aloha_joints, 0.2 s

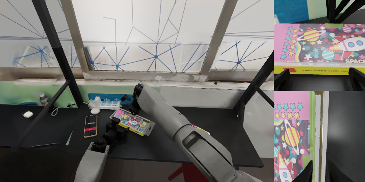R joints -50 3 41 42 34 -52 66, 740 85 67, 9 22 -97, 89 -45 -2, 23. L joints 2 14 -10 -87 7 17 19, 657 159 35, 83 -41 -37, -45 -90 0, 88. Torso joints -310. Base. Camera 155 59 747, 76 1 -64, 0 -100 -1
[0.034, 0.242, -0.167, -1.524, 0.124, 0.304, 0.326, 0.98, -0.874, 0.049, 0.718, 0.737, 0.591, -0.899, 1.152, 0.26, -0.310, 0.000, 0.000, 0.000]

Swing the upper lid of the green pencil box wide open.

[0.035, 0.242, -0.165, -1.527, 0.125, 0.302, 0.325, 0.98, -0.893, 0.049, 0.721, 0.725, 0.580, -0.902, 1.204, 0.27, -0.310, 0.000, 0.000, 0.000]
